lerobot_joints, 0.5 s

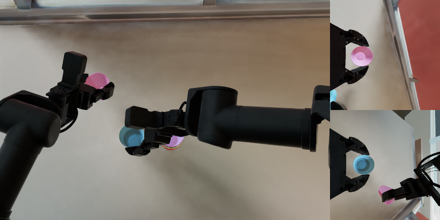R joints -59 -17 103 -81 -48 22 10, 353 138 94, 4 64 -76, 100 -6 0, 75. L joints -16 34 -25 -89 34 46 -1, 525 238 105, 60 -24 -77, -36 -93 0, 75. Camera 161 40 971, 29 -1 -96, -3 -100 0
{"right_j1.pos": -59.3, "right_j2.pos": -17.2, "right_j3.pos": 103.3, "right_j4.pos": -81.0, "right_j5.pos": -47.8, "right_j6.pos": 22.5, "right_j7.pos": 10.2, "right_grip.pos": 71, "left_j1.pos": -15.5, "left_j2.pos": 33.9, "left_j3.pos": -25.1, "left_j4.pos": -89.3, "left_j5.pos": 33.9, "left_j6.pos": 45.8, "left_j7.pos": -1.5, "left_grip.pos": 71}

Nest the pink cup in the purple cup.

{"right_j1.pos": -57.9, "right_j2.pos": -16.1, "right_j3.pos": 104.0, "right_j4.pos": -77.8, "right_j5.pos": -46.7, "right_j6.pos": 20.4, "right_j7.pos": 10.9, "right_grip.pos": 93, "left_j1.pos": -12.7, "left_j2.pos": 35.2, "left_j3.pos": -21.1, "left_j4.pos": -101.5, "left_j5.pos": 38.9, "left_j6.pos": 54.9, "left_j7.pos": 4.4, "left_grip.pos": 32}
